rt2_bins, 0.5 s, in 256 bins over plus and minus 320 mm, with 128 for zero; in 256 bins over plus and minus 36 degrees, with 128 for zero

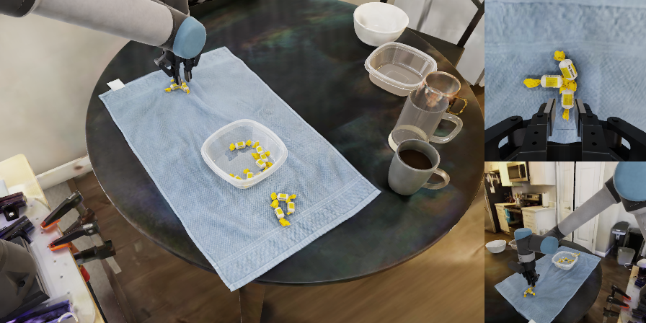R 571 285 54, 0 0 -100, 100 0 0, 21. Camera 219 -508 768, 35 51 -79, 82 -57 0

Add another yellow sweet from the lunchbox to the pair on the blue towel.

0 128 128 146 128 129 128 32
